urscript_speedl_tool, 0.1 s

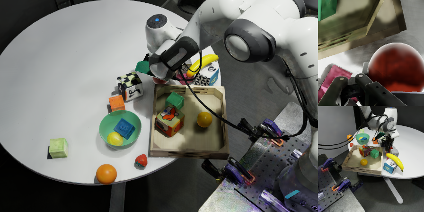R 10 1079 884, 5 99 12, -92 0 39, 76. Camera 1110, 0 83 56, 100 0 0

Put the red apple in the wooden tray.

speedl(in_tool([0.000, 0.000, 0.000, 0.00, 0.00, 0.00]), a=5)
rq_move(151)
